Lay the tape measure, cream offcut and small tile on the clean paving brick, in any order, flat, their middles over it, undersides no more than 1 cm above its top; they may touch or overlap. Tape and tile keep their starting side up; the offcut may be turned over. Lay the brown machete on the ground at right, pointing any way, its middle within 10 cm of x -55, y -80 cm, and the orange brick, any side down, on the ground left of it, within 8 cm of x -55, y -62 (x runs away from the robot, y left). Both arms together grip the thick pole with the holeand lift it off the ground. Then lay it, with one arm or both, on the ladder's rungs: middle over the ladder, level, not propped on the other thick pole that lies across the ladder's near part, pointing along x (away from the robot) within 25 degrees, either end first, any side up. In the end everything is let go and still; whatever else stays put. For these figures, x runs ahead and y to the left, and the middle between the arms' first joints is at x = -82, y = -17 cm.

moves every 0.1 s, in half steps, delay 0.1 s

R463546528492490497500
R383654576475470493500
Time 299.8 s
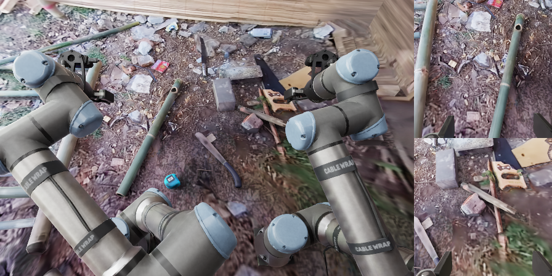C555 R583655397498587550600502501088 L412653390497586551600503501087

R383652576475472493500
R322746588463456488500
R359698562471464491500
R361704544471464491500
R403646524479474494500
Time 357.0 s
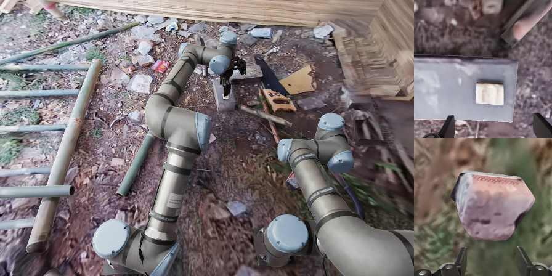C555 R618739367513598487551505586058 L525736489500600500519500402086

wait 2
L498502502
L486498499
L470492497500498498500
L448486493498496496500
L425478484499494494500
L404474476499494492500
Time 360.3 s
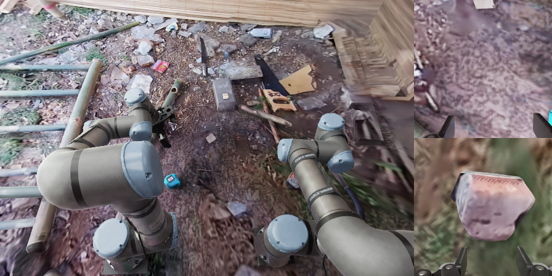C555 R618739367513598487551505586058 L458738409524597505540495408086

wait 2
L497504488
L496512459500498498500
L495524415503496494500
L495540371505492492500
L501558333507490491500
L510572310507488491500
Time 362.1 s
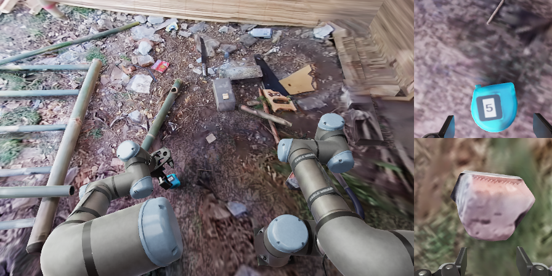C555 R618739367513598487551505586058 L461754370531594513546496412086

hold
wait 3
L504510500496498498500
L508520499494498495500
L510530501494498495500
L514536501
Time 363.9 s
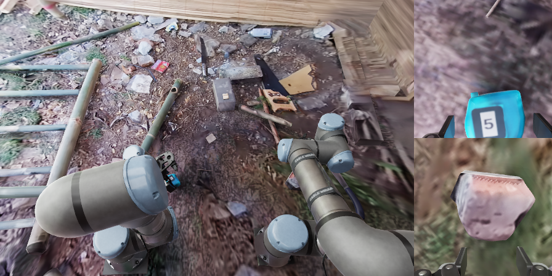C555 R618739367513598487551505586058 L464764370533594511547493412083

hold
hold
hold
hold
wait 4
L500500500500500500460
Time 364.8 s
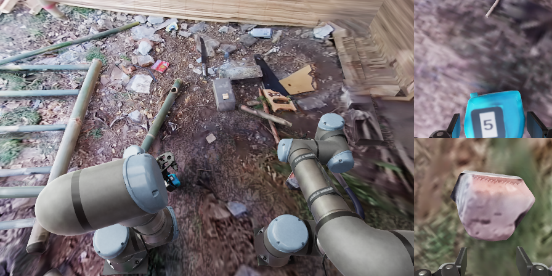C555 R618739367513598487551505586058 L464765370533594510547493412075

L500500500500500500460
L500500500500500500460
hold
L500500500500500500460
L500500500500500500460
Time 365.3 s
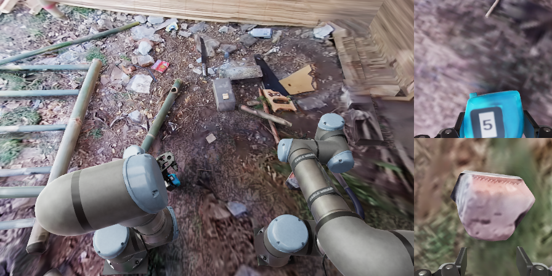C555 R618739367513598487551505586058 L465764370533594510547493412064

L500500500500500500460
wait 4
L500480502
L500458502
L499452506
L499450510
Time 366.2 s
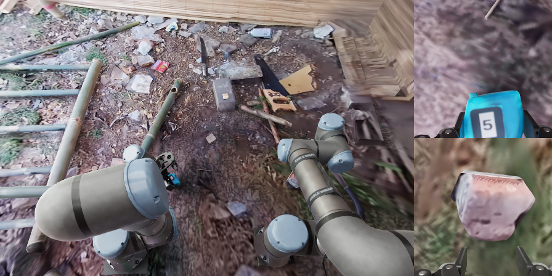C555 R618739367513598487551505586058 L465763370533594510547493412064

L498448522
L496444534
L497456530
L497468524
L499480514
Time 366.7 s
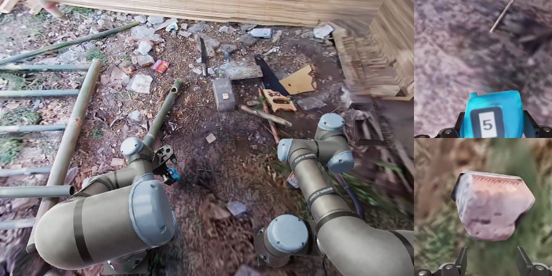C555 R618739367513598487551505586058 L464755373533594510547493412064

L499490508
L500494504
L500498502
hold
hold
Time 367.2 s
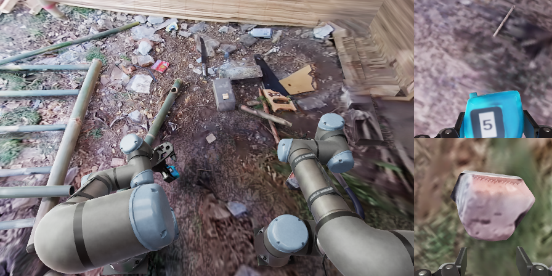C555 R618739367513598487551505586058 L464753374533594510547493412064

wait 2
L500500504
L496494516
L494486534
L490474559500498502490
L487462583
L485452609
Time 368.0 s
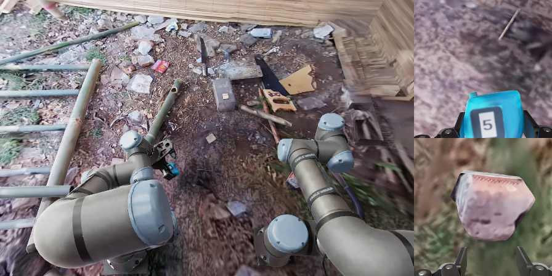C555 R618739367513598487551505586058 L463752378533594511547493412064

L484444635498496504490
L485438659
L489432682498494504490
L495430701500494504490
L503430720500494504490
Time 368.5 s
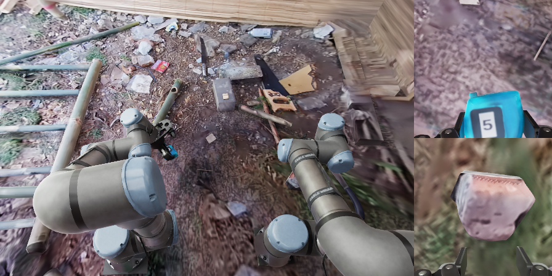C555 R618739367513598487551505586058 L461743399531594511549494413064

L512432732500494504490
L523438744500494504490
L536444751500494504490
L550450755500494504490
L542466695500494504490
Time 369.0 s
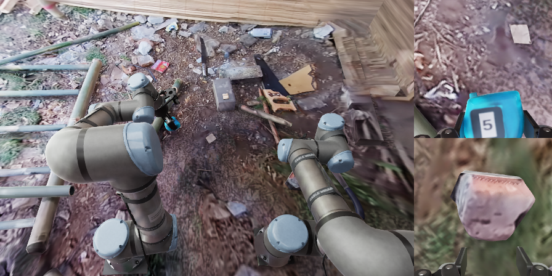C555 R618739367513598487551505586058 L463733434529595512552495415064

L554472695502494504490
L564480694502494504490
L581484708502494502490
L598490715502494502490
L612500713502492502490
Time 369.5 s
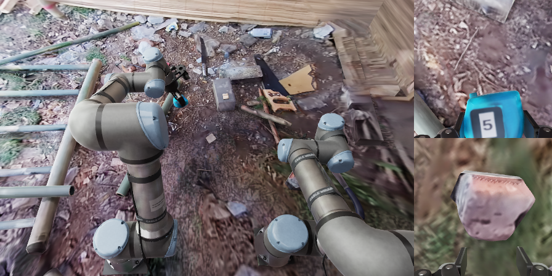C555 R618739367513598487551505586058 L472728466527595513555496416064

L623508704502492502490
L631518689502492502490
L637526669502492502490
L639534649502492502490
L639538629502492500490
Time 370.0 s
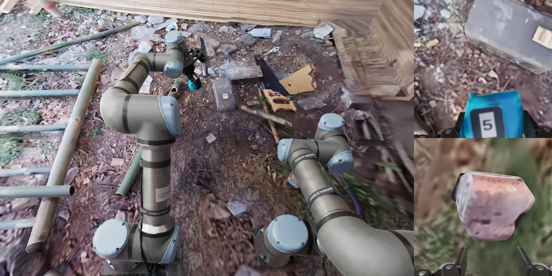C555 R618739367513598487551505586058 L490729496525596515558498419064

L637542611502494500490
L633544592502494500490
L627546574502494500490
L617546558502494500490
L606544543
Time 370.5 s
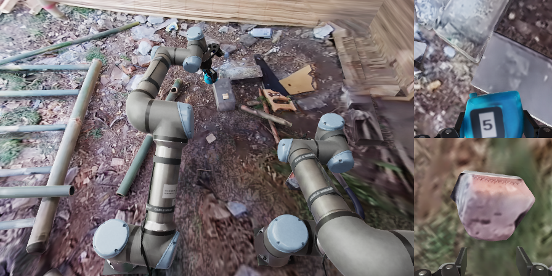C555 R618739367513598487551505586058 L510735513524595517561499421064

L591540532
L578534522502496500490
L561528514
L543520509
L528514505
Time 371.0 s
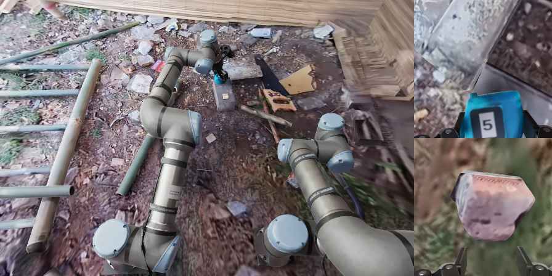C555 R618739367513598487551505586058 L524740518524595519562500422064

L516510504
L508506501
L502504500
hold
hold
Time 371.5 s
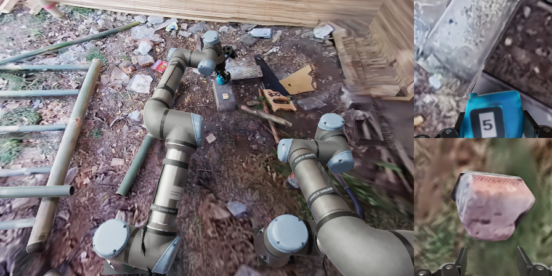C555 R618739367513598487551505586058 L526742518524595519563500422064

hold
L500504500
L500506500
L500506500
L500506500
L500506500
L500506500
L500508500
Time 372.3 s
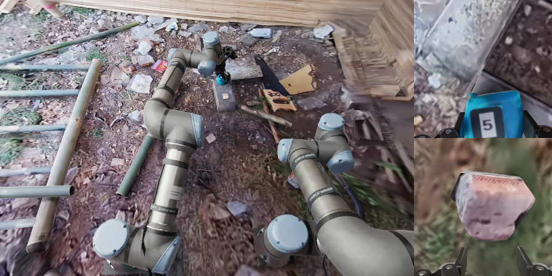C555 R618739367513598487551505586058 L526743518524595519563500422064

L500508500
L500508500
L500508500
L500508500
L500506500
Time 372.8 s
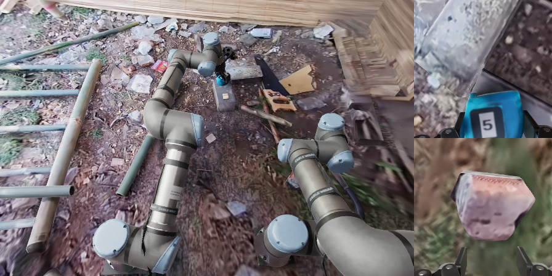C555 R618739367513598487551505586058 L526744518524595519563500422064

L500508500
L500508500
L500500500
hold
L500498498
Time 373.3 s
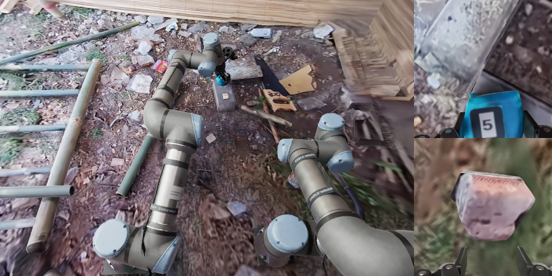C555 R618739367513598487551505586058 L526744518524595519563500422064

L500496498
L500496500
L500496500
L500496500
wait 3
L500498500500500500523
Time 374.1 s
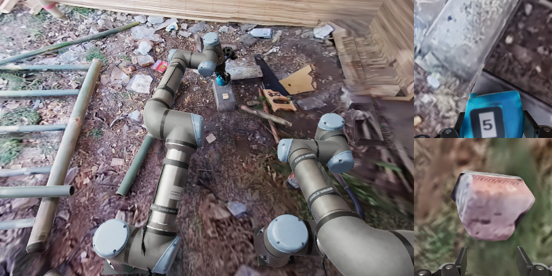C555 R618739367513598487551505586058 L526744518524595519563500422064

L500496500500500500523
L500494502500500500523
L500494500500500500523
L500474502500500500522
L500458500500500500506
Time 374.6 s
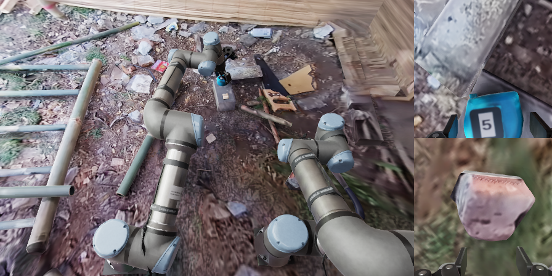C555 R618739367513598487551505586058 L526743518524595519563500422084

L496446500500500500482
L492444499500500500482
L478442498500500500482
L464438496
L468448497500500500493
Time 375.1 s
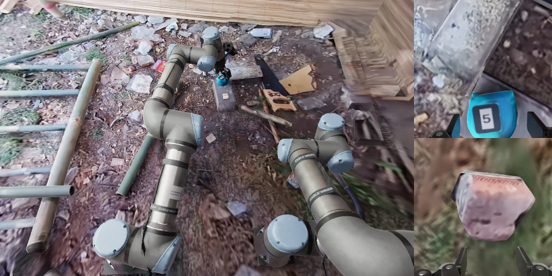C555 R618739367513598487551505586058 L525736518524595519563500422072

L476464497
L484482498
L492492499
L496496500
L498496500
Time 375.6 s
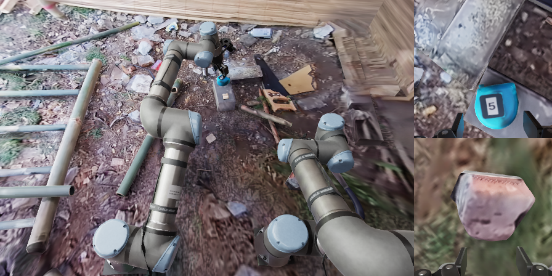C555 R618739367513598487551505586058 L522731518524595519563500422069

hold
hold
hold
hold
hold
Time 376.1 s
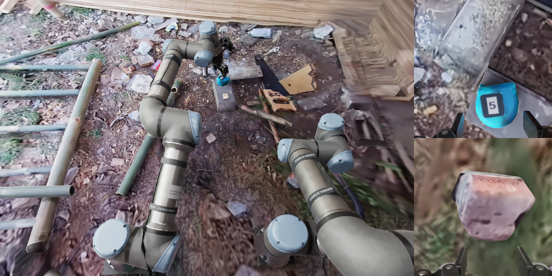C555 R618739367513598487551505586058 L522730518524595519563500422069

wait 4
L494502501
L474504499498496500500
L446508498496494500500
L408512494492488499500
L371518486488484501500
L338524473484478500500
L307530458480474500500
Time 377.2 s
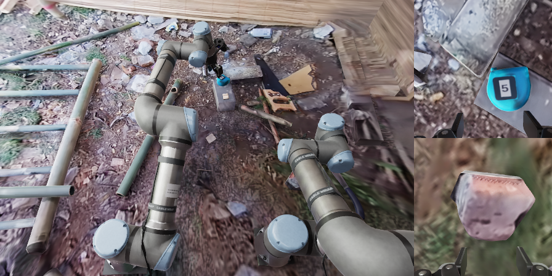C555 R618739367513598487551505586058 L512732517523596517566498425069

L286536435476472497500
L270540412474468497500
L263544385472466497500
L317534402480474498500
L319536383478472496500
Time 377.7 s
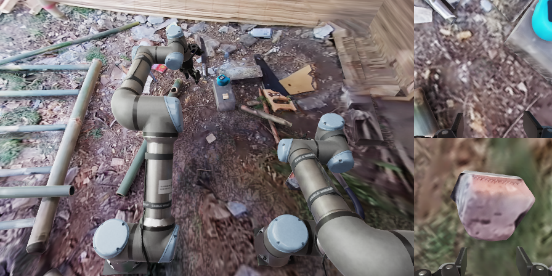C555 R618739367513598487551505586058 L480737507522597509576489436069

L323540363478472496500
L318544334477468494500
L321548308475466493500
L365538345481474494500
L380538337481474494500
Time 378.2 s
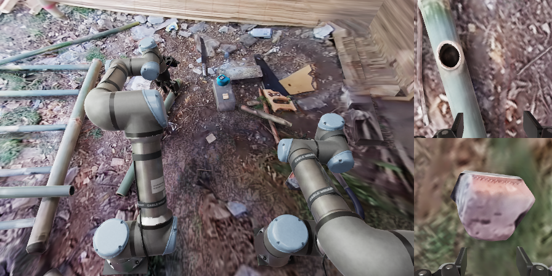C555 R618739367513598487551505586058 L453743486523597501585480451069

L395538332481474494500
L404540323481474492500
L414538320481474492500
L431536334483476492500
L448530360486480495500
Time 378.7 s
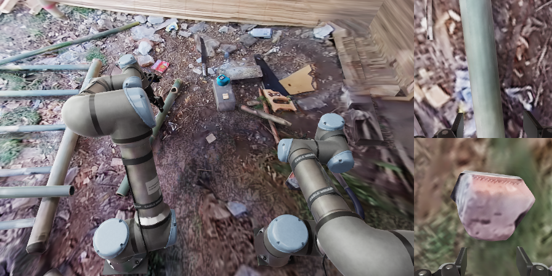C555 R618739367513598487551505586058 L437749461527596494589473465069

L465522396490486495500
L479514431494490497500
L488508461496494498500
L494504479
L497502490
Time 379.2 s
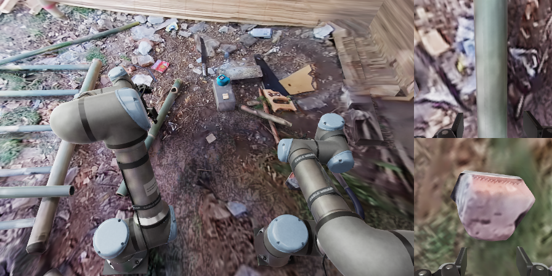C555 R618739367513598487551505586058 L432752446530595492591469473069

L498500496
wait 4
R497500508
R485500531502504500500
R465498565504508498500
R439498606508512499500
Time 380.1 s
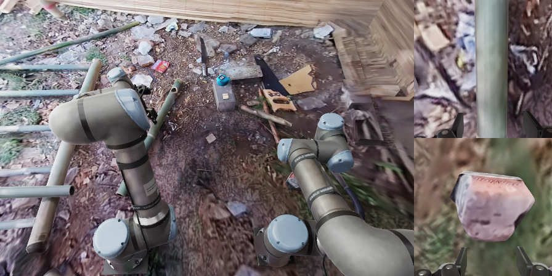C555 R617739368513598487551505586058 L431752445530595491591469474069

R408500645510518499500
R373504680512522501500
R336512704514526501500
R360512662512520501500
R331522671512522503500
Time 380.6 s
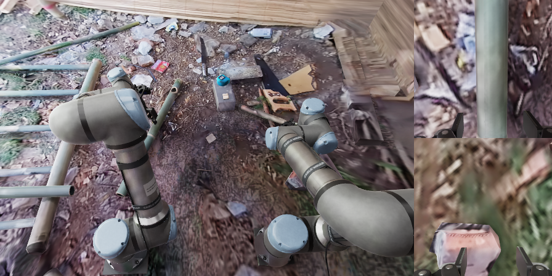C555 R603739389513599490559500581058 L431752445530595492591469473069

R297532672512524505500
R333528637510520505500
R294540641510524505500
R262552638510526505500
R304544606508522505500
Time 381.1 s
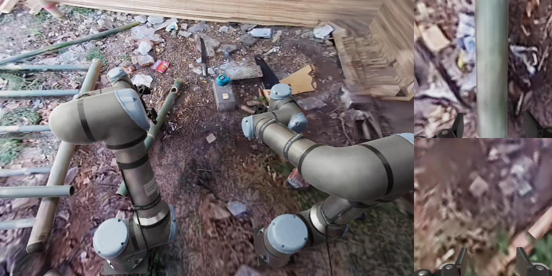C555 R577743413510599495568497573058 L431752445530595492591469473069

R272556603507522507500
R253566591505524507500
R302554568503518506500
R285562558503520506500
R284566544503520506500
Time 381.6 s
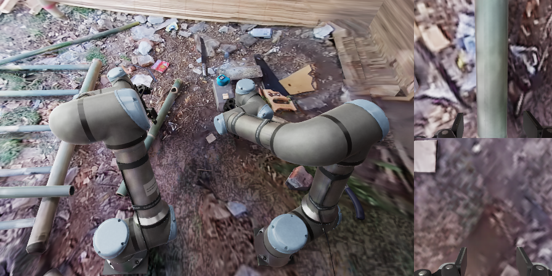C555 R544751428507600497576497564058 L431752445530595492591469473069

R286568532503520506500
R305564522504518504500
R346552512502514504500
R397536505502508502500
R439522502
